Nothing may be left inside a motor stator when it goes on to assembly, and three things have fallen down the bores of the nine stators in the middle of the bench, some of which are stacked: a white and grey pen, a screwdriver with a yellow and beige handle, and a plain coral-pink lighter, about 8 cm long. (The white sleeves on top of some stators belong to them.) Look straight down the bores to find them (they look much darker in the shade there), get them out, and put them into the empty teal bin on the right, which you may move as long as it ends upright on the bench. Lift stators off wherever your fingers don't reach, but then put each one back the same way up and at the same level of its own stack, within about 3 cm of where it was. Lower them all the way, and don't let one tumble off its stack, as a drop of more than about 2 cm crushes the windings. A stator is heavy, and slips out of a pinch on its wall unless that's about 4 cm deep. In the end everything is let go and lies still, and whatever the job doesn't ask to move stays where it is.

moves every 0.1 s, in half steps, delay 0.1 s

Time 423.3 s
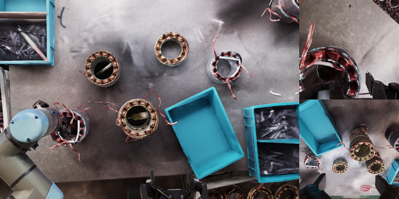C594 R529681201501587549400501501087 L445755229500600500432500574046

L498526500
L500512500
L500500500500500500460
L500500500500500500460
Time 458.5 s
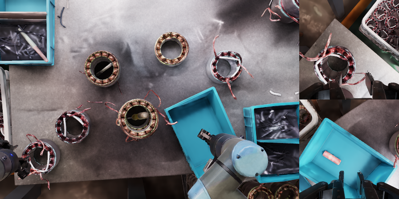C594 R569736211500600500416500553026 L417748201500600501433500574046

L500590502
L500604500
L500600502
L500584500
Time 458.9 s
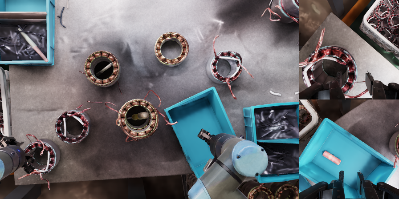C594 R569736211500600500416500553026 L417764202500600501433500574046

L500570500
L500552500
L500544500
L500524500
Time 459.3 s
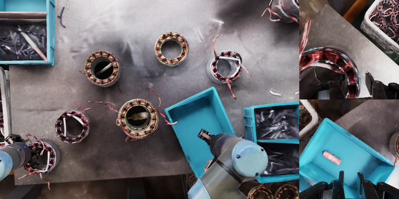C594 R569736211500600500415500553026 L417776202500600501433500574046

L500512500
L500502500498502500460
L500502500498502500460
L502500500500500500460
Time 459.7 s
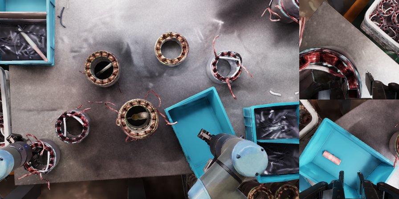C594 R569736211500600500415500553026 L416778202500600500433500574039

L502500500500500500469
L502500500500500500478
L500500500500500500477
L502500500500500500477
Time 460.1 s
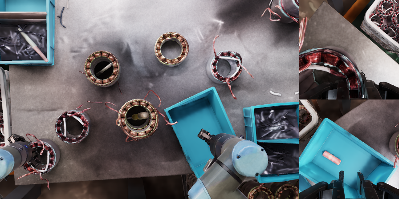C594 R569736211500600500415500553026 L416778202500600500433500574023

hold
L500498500
L500496500
L500494500
L502492500
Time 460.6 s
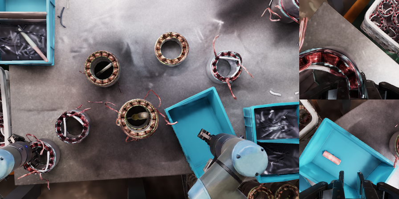C594 R569736211500600500415500553026 L416778201500600500433500574023

L502490502
L502490502
L502490504
L502490504
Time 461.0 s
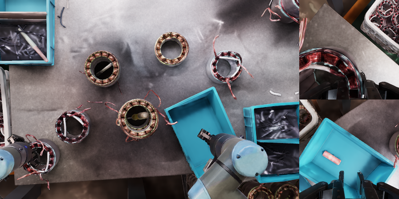C594 R569736211500600500415500553026 L416777201499600500433500574023

L502488504
L504488504
L504486504
L504488504
